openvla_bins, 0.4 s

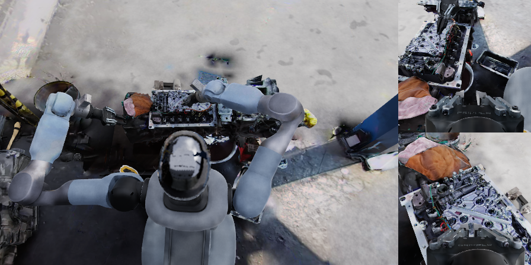R -92 -162 1331, -56 10 83, 47 -78 41, 10. L -368 -54 1190, 69 22 69, 16 88 -45, 23. Camera 1813, 1 -46 -89

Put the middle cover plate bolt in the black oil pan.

129 124 119 128 128 128 0 128 128 128 128 128 128 60
